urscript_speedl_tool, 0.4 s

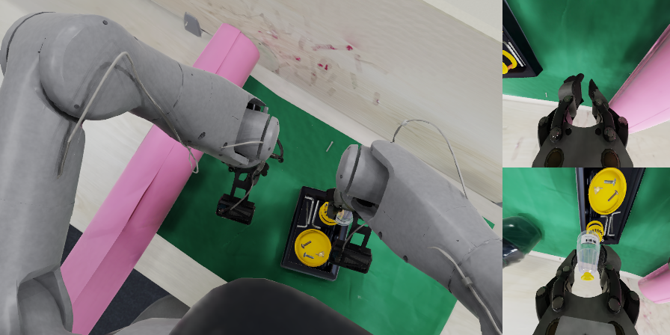R 187 883 167, 3 100 -2, -96 4 29, 38. L -14 929 257, 0 100 0, -96 0 29, 8. Camera 1019, 0 96 27, 100 0 0

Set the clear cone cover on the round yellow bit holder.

speedl(in_tool([-0.015, 0.022, 0.023, 0.00, -0.02, -0.02]), a=5) # right
rq_move(255) # right
speedl(in_tool([0.000, 0.000, 0.000, 0.00, 0.00, 0.00]), a=5) # left
rq_move(240) # left
